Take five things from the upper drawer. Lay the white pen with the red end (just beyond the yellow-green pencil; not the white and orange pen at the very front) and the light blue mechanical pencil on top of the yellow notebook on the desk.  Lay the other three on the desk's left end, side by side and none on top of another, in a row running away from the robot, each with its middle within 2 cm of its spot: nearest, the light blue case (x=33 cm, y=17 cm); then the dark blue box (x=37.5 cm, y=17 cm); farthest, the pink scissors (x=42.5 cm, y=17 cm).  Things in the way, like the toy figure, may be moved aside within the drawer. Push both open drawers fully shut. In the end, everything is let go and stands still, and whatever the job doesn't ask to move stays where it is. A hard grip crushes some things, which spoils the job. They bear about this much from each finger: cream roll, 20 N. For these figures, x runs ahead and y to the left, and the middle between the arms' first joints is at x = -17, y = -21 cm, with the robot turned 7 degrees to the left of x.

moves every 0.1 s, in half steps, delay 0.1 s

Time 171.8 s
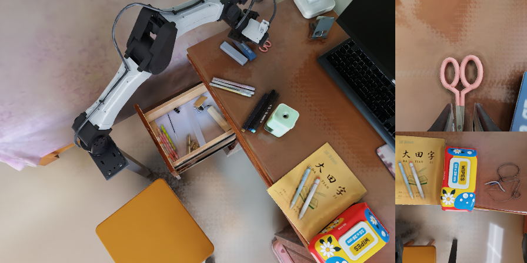C575 R579616203539586531562500422098 L549690385566575497448543427019

L488382493510500497481
L456416472503500510500
L444414465504500511500
L434416457506502512500
L430434457506502515500
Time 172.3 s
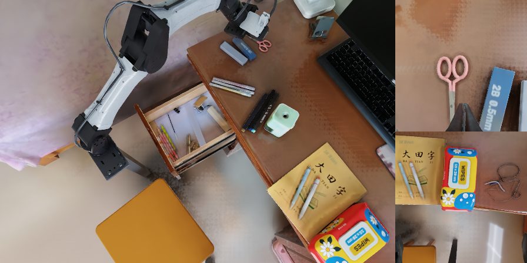C575 R579616203539586531562500422098 L542680380559580494445536425000

L426458456505504516500
L422474453504504518500
L438476465505504514500
L438474465506504512500
L432474463506504512500
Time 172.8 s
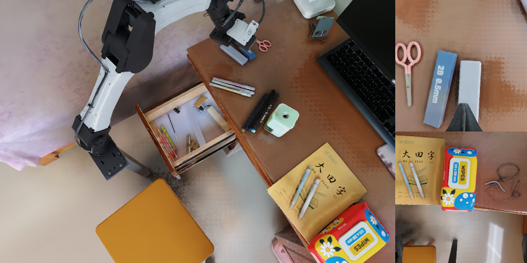C575 R579616203539586531562500422098 L529680370548587490439525424000

L423478456505504514500
L440474469507504508500
L437478470507504510500
L431486465506504512500
L422490458505504514500
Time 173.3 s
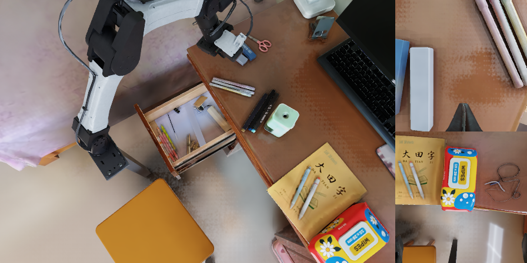C575 R579616203539586531562500422098 L517683362537592487436516425000

L437484470506504509500
L438486473507504510500
L432494468506504512500
L420500459506506515500
L436494471507506510500
